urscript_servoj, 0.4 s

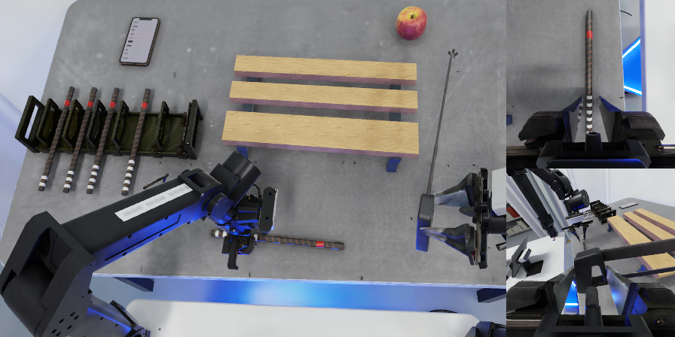R joints -20 83 52 -80 -62 -99, 216 -216 165, 13 88 -45, 94 -26 -24, 56. L joints -37 94 53 -40 14 56, 212 86 36, -4 -28 -96, -100 7 2, 30. Camera -16 0 863, 41 10 -91, 5 -99 -9
servoj([-0.3521, 1.4474, 0.9071, -1.3936, -1.0763, -1.7303]) # right
rq_move(96) # right
servoj([-0.6445, 1.6332, 0.9212, -0.6991, 0.2384, 0.9757]) # left
rq_move(170) # left

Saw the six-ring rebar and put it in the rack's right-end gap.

rq_move(211) # right
servoj([-0.6424, 1.6789, 0.8670, -0.5935, 0.2374, 0.9787]) # left
rq_move(171) # left
